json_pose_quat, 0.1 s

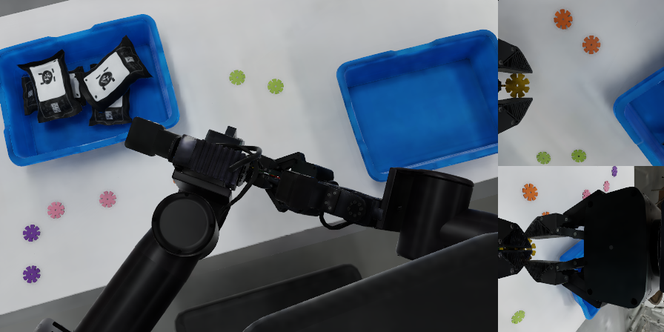R 348 2 118, 58 59 -56, 80 -54 26, 1. L 368 26 108, 21 -14 -97, 79 -56 26, 31. Camera 149 49 1008, 21 -6 -97, -26 -97 0
{"right": {"position": [0.348, 0.002, 0.118], "rotation": [0.111, -0.749, -0.466, -0.457], "gripper": 0.001}, "left": {"position": [0.368, 0.026, 0.108], "rotation": [0.114, 0.881, 0.456, 0.061], "gripper": 0.031}}

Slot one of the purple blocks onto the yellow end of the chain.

{"right": {"rotation": [0.111, -0.749, -0.466, -0.458], "gripper": 0.000}, "left": {"rotation": [0.114, 0.880, 0.457, 0.061], "gripper": 0.016}}
